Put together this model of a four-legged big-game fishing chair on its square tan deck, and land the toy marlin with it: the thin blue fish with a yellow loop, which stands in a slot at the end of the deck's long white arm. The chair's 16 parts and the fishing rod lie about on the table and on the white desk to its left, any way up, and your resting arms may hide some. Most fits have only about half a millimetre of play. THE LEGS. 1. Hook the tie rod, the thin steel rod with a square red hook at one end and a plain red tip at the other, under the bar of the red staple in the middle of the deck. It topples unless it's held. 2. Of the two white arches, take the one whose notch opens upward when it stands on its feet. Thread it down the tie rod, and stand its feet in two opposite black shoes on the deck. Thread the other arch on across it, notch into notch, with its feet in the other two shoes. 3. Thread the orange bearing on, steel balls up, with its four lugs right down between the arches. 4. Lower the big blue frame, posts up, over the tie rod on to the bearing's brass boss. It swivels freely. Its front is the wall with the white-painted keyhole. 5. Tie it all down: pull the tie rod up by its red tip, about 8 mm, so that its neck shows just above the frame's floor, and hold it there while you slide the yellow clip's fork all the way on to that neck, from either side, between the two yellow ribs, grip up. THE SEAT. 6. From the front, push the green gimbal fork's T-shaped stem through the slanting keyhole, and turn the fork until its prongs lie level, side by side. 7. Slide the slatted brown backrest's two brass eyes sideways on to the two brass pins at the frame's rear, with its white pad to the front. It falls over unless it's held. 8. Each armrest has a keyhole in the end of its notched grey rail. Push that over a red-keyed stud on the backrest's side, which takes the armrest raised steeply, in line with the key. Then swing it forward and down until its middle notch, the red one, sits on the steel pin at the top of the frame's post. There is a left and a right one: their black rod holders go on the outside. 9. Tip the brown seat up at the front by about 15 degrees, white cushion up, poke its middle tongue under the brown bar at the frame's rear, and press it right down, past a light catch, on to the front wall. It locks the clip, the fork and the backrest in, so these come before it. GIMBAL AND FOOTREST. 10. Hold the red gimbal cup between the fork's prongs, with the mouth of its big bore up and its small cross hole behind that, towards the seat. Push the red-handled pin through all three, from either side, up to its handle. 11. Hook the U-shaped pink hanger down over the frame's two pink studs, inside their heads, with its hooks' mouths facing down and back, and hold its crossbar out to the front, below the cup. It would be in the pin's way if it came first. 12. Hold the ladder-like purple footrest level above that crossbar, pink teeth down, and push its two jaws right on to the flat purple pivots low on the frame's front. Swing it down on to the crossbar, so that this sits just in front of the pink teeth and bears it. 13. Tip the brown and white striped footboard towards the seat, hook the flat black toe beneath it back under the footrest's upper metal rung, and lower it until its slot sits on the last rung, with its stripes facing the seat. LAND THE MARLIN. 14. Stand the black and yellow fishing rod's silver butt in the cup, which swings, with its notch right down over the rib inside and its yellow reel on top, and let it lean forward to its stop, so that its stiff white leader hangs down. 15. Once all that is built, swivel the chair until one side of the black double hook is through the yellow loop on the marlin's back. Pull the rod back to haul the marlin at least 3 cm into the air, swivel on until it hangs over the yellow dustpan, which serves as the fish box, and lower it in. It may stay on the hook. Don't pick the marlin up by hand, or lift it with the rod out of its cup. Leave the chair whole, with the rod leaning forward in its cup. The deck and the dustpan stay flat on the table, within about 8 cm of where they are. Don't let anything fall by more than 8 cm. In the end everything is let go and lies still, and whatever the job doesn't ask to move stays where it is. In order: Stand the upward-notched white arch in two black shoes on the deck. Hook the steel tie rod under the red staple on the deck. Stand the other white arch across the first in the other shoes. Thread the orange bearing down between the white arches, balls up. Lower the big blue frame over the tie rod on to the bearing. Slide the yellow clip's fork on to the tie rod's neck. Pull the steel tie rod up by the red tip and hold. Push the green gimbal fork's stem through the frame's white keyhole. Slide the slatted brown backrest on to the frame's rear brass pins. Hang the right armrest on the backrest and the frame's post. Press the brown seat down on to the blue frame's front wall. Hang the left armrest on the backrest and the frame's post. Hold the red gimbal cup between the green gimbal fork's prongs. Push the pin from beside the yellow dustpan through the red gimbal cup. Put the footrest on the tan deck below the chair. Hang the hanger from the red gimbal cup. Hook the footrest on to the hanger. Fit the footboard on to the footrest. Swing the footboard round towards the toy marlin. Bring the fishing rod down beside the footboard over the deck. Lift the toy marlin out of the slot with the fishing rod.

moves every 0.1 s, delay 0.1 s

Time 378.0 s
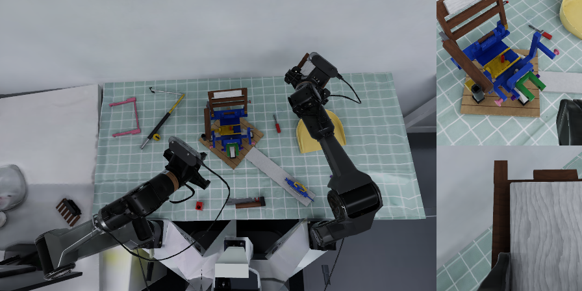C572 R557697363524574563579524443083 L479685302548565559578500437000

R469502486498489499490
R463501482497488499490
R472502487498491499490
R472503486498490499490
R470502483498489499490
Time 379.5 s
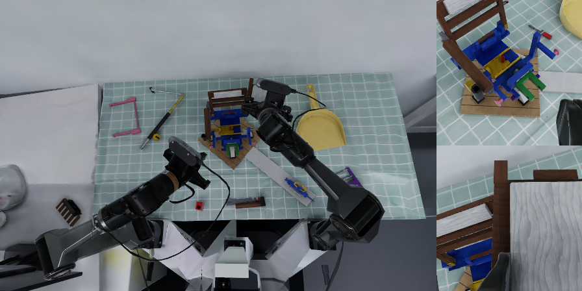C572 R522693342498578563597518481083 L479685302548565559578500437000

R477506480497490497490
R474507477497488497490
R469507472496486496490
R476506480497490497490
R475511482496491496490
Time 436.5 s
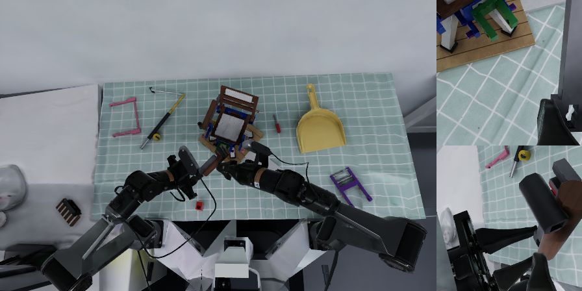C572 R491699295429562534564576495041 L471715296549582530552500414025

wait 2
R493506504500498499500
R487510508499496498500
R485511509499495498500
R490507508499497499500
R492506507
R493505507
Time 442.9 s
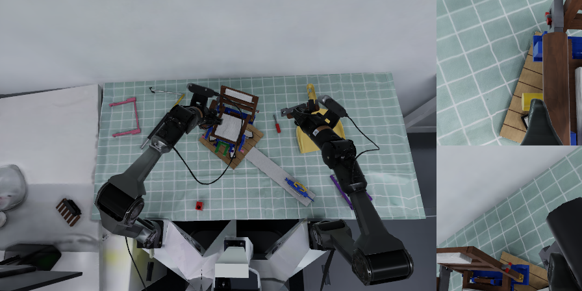C572 R553702340478561576577559474019 L478716349521587545593498462038

R545493500504509492490 L499500503
R530495499503505494490 L499500502
R530494498503506494490
R535494496502507494490
R542493495503509493490
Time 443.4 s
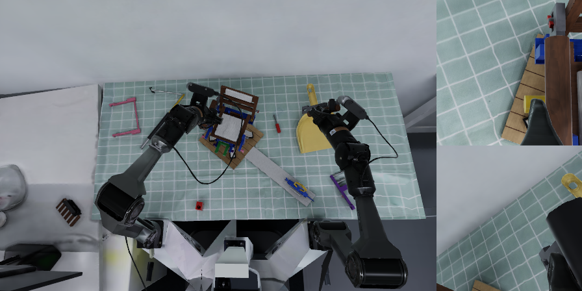C572 R568701340492560579578554467019 L478716349520586546593498463038

R544493492502509492490
R544493490502509492490
R544493489502510492490
R528495492502506494490
R527495490501506494490
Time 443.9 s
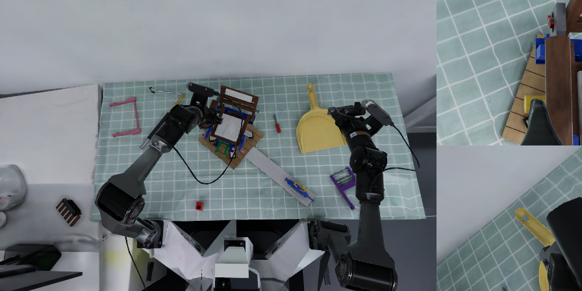C572 R587699336510559580577546456019 L478716350520586546593498463038

R532494488501508493490
R540492485501510492490
R542493481501510491490
R541493479500510491490
R540493477500510491490
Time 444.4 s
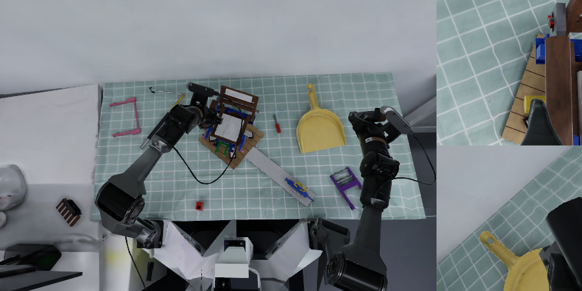C572 R602698330526558577575539446019 L478716350520586546593498463038

R537493476500510492490
R536493474499510492490
R535494473499511492490
R523495482499507494490
R522495480499507494490
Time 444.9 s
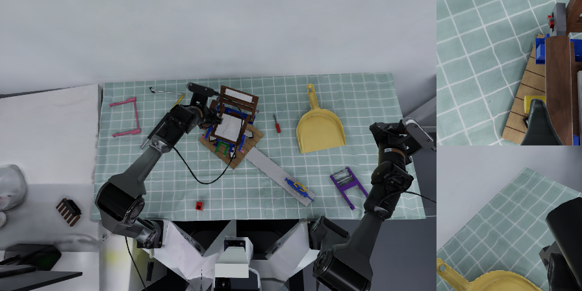C572 R616697320541557572570532436019 L478716350520586546593498463038

R525494475498508493490
R530493469497510491490
R530493466497511492490
R528494465497511492490
R527494464496511492490
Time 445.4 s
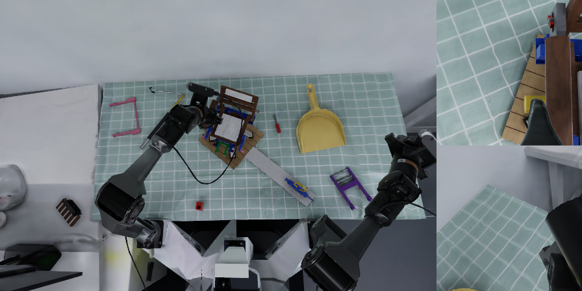C572 R627695309555555563562523425019 L478716350520586546593498463038

R524494463496512492490
R523494461496512492490
R522494460495512492490
R515495473496508494490
R512495473496507495490
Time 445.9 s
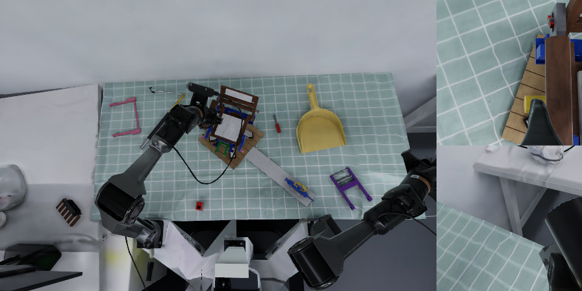C572 R637694292570553548549513414019 L478716350520586546593498463038

R511495471496508495490
R511495468495509494490
R509495473496508495490
R506496482497505496490
R505496485497504496490
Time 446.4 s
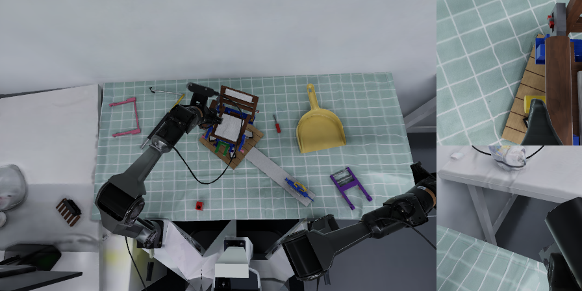C572 R641694282576552538541507409019 L478716350520586546593498463038

R504496486497503497490
R504495486498503497490
R503495488498503497490
R502495491499503497490
R501496491499503498490
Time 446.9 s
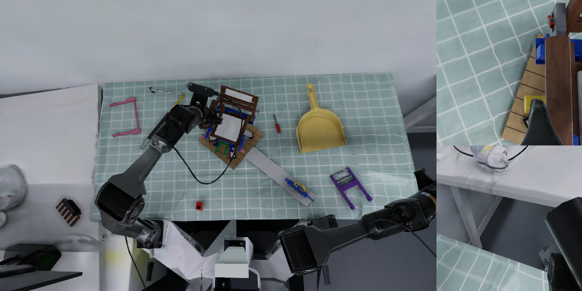C572 R642693277579552533537502407019 L478716350520586546593498463038

R502496490499503498490
R502496491499503498490
R501496494
R500497497
R500497498
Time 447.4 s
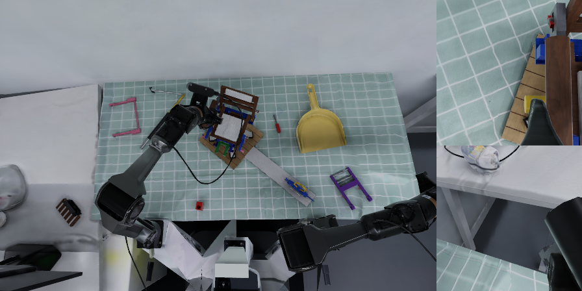C572 R643693274581551530534501406019 L478716350520586546593498463038

R500497499
R500497499
R500497499
R500497499
R501498499
R501498500
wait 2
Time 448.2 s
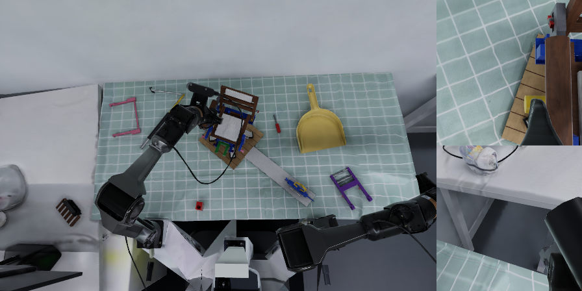C572 R643693274581551529534500406019 L478716350520586546593498463038

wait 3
R499499507498496499490 L501504502
R498500513496492500490 L502508504
R496501522492487500490 L502511505
R495501529489483500490 L502513506
R492502533488481500490 L502516506
